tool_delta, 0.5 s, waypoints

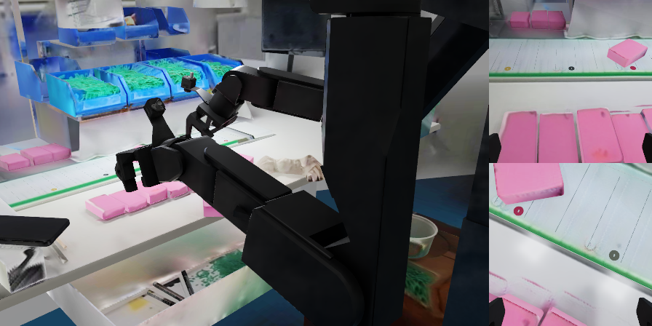R -100 350 1046, -54 81 22, 37 -1 93, 94. L -179 325 815, -61 35 71, 75 -2 66, 99. Camera 405, 0 37 93, 100 -1 0

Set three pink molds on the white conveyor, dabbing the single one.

R443521463493497511470 L498499500
